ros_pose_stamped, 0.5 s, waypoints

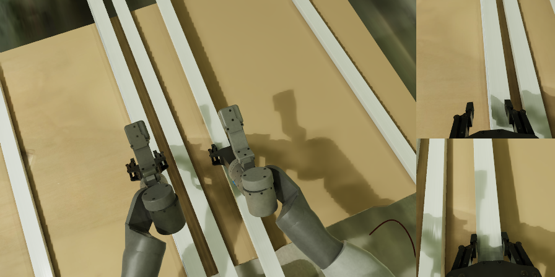R 539 -124 56, 71 -3 -71, -4 -100 0, 36. L 570 63 76, 71 -1 -70, -1 -100 0, 48. Camera 187 58 1008, 37 -15 -92, -38 -93 0
right_pose: {position: {x: 0.5390, y: -0.1239, z: 0.0562}, orientation: {x: 0.924, y: -0.018, z: 0.383, w: 0.006}}
right_gripper: {position: 0.0359}
left_pose: {position: {x: 0.5699, y: 0.0627, z: 0.0756}, orientation: {x: 0.922, y: -0.007, z: 0.387, w: 0.000}}
left_gripper: {position: 0.0480}

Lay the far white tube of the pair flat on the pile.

right_pose: {position: {x: 0.5524, y: -0.0646, z: 0.0562}, orientation: {x: 0.924, y: -0.034, z: 0.380, w: 0.012}}
right_gripper: {position: 0.0000}
left_pose: {position: {x: 0.5647, y: 0.1296, z: 0.0756}, orientation: {x: 0.924, y: -0.003, z: 0.383, w: 0.000}}
left_gripper: {position: 0.0487}
